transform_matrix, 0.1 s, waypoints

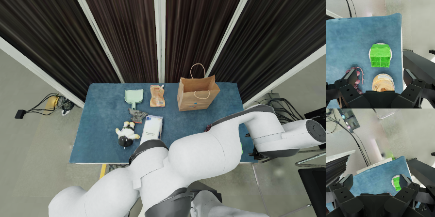R 365 -650 316, 2 1 -100, -94 35 -2, 85. L 309 -454 164, 0 1 -100, -100 4 0, 85. Camera 200 -18 870, 39 3 -92, 4 -100 -1
right matrix: -0.350 -0.936 0.024 0.365 -0.936 0.351 0.013 -0.650 -0.021 -0.018 -1.000 0.316; gripper: 0.085
left matrix: -0.045 -0.999 0.003 0.309 -0.999 0.045 0.008 -0.454 -0.009 -0.002 -1.000 0.164; gripper: 0.085

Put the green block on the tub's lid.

right matrix: -0.357 -0.934 0.027 0.365 -0.934 0.357 0.011 -0.651 -0.020 -0.021 -1.000 0.316
left matrix: -0.047 -0.999 0.002 0.308 -0.999 0.047 0.002 -0.454 -0.002 -0.002 -1.000 0.162
